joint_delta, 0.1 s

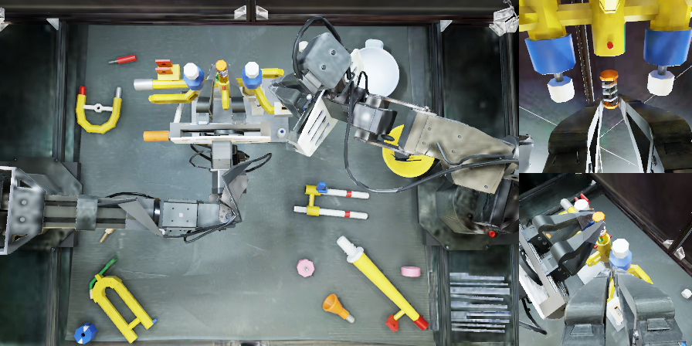R joints -18 -14 19 -22 30 32, 173 -39 309, 42 72 -55, 84 -54 -7, 0. L joints -2 21 5 88 93 64, 201 43 293, 100 2 0, -2 100 -1, 15. Camera 1 -5 857, 8 -2 -100, 0 -100 2

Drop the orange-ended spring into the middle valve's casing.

R503503498504498495500 L505503504507500494485
